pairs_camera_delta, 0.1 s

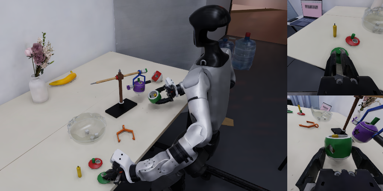R 58 13 1229, -94 35 -4, -29 -71 65, 60. L -132 274 869, -89 23 40, 24 -50 83, 10. Camera 718, 0 -85 -52

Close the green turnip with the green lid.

R: position x=+2 y=-5 z=-9 rotation rx=-4.9 ry=-4.7 rz=+1.2 grip=-15 | L: position x=+4 y=-24 z=-9 rotation rx=+0.7 ry=+1.4 rz=-0.2 grip=-10
